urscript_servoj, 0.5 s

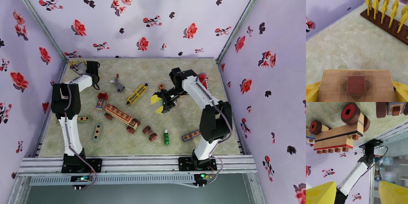R joints 18 101 84 -77 -55 79, 251 -79 187, -30 76 -57, -91 -41 -7, 48. L joints -3 130 90 -12 -43 -33, 541 387 47, 49 65 -58, 75 -65 -11, 63. Camera -121 -44 912, 48 -3 -88, -2 -100 2
servoj([0.3132, 1.7652, 1.4575, -1.3490, -0.9568, 1.3727]) # right
rq_move(124) # right
servoj([-0.0558, 2.2655, 1.5706, -0.2101, -0.7459, -0.5814]) # left
rq_move(82) # left

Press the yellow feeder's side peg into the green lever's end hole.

servoj([-0.0101, 2.2340, 1.7621, -0.6901, -0.5698, -0.3194]) # left
rq_move(196) # left
